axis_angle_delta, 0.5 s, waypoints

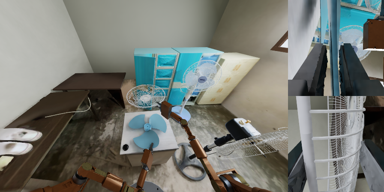R 770 -141 870, 80 58 -14, -10 -9 -99, 30. L 456 -70 708, 92 -40 0, 8 18 98, 7. Base. Camera 207 -1 1459, 76 0 -65, 0 -100 0

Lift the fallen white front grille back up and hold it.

right position: 0.0 0.0 0.0; gripper: 2.0
left position: 0.0 0.0 -0.5; gripper: 0.0
base: 0.0 0.0 0.0
